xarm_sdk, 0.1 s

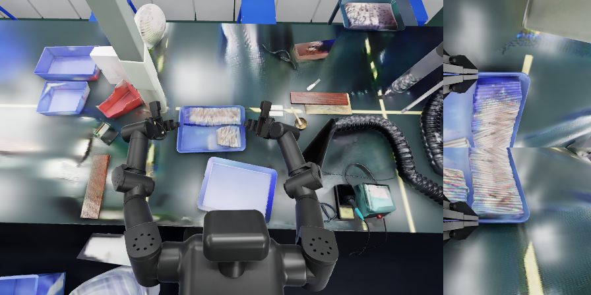R 640 -91 39, 46 43 -78, 1 -88 -48, 2. L 627 277 41, 48 -41 -78, 1 -88 47, 2. Camera 64 26 1211, 35 1 -94, 2 -100 0
right.set_servo_cartesian([639.8, -90.8, 39.0, -148.6, -24.4, -13.4])
right.set_gripper_position(19)
left.set_servo_cartesian([626.9, 277.2, 40.6, 149.0, -24.6, 14.7])
left.set_gripper_position(19)

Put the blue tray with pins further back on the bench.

right.set_servo_cartesian([639.1, -90.9, 37.9, -148.6, -24.5, -12.9])
right.set_gripper_position(159)
left.set_servo_cartesian([626.9, 276.2, 40.3, 149.1, -24.6, 14.7])
left.set_gripper_position(157)
